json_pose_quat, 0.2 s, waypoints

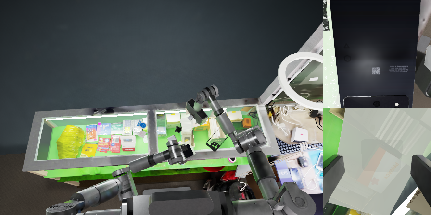R 558 -189 39, -2 0 -100, 86 51 -1, 52. L 344 -75 36, 8 -20 -98, -94 -34 -1, 80. Camera 31 45 1314, 44 -2 -90, -6 -100 -1
{"right": {"position": [0.558, -0.189, 0.039], "rotation": [0.007, -0.496, -0.868, 0.004], "gripper": 0.052}, "left": {"position": [0.344, -0.075, 0.036], "rotation": [0.058, 0.813, -0.573, 0.089], "gripper": 0.080}}

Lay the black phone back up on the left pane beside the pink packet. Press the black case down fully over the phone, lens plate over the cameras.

{"right": {"position": [0.543, -0.208, 0.073], "rotation": [0.059, -0.486, -0.872, -0.024], "gripper": 0.080}, "left": {"position": [0.343, -0.075, 0.027], "rotation": [0.057, 0.814, -0.571, 0.089]}}
